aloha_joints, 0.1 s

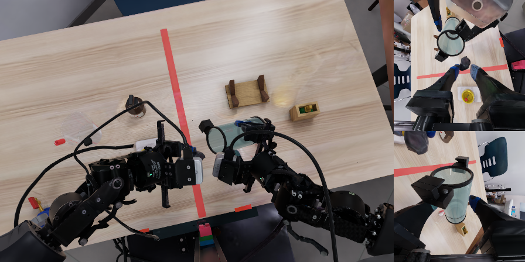R joints -3 50 -49 116 -15 -1 -39, 252 -94 145, 71 27 -65, 70 -30 64, 60. L joints -32 -47 65 106 -14 -36 17, 226 3 161, 13 -71 -69, -93 15 -33, 23. Camera 148 15 779, 21 -5 -98, -21 -98 1
[-0.560, -0.819, 1.142, 1.847, -0.238, -0.626, 0.288, 0.24, -0.052, 0.868, -0.848, 2.020, -0.264, -0.020, -0.674, 0.64]

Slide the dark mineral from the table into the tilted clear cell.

[-0.644, -0.784, 1.186, 1.754, -0.171, -0.579, 0.010, 0.00, -0.052, 0.868, -0.848, 2.020, -0.264, -0.020, -0.674, 0.21]
